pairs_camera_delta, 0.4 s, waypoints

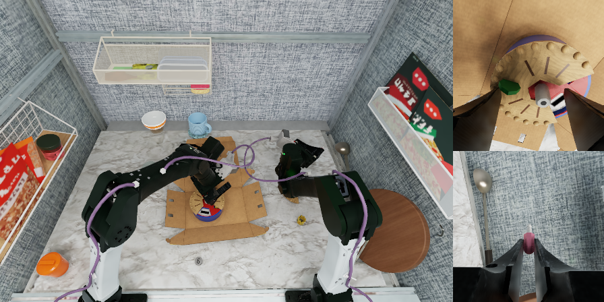R 346 -2 835, 69 -52 50, 22 -51 -84, 13. L -69 161 824, 26 51 82, 55 62 -56, 76. Camera 806, 1 -65 -76

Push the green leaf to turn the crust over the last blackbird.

R: position x=-1 y=+0 z=+1 rotation rx=-0.1 ry=-0.1 rz=-0.2 grip=-13 | L: position x=+10 y=-1 z=-9 rotation rx=-1.4 ry=+2.9 rz=-0.6 grip=+1
